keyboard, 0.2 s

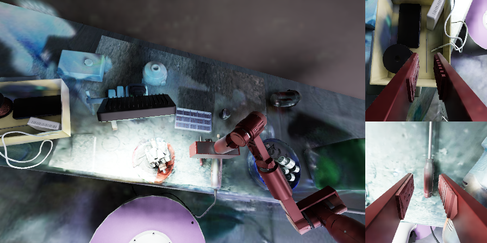R 251 704 123, 0 100 -1, 100 0 1, 29. L -473 498 168, 45 88 13, 27 0 -96, 17. Base. Head -20 72. Camera 744, 21 91 35, 97 -23 0

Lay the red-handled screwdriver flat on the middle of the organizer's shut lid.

R> f1 L> x1
